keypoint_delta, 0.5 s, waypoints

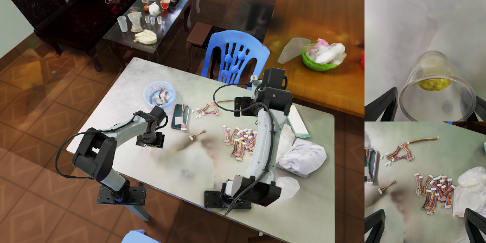R 262 645 448, 3 87 49, 100 -1 -6, 97. L -138 908 423, -3 100 7, 99 3 -11, 75. Camera 956, 1 85 52, 100 -1 0

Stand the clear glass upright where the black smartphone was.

R500499500496501501505501501 L474372498518491545500496543
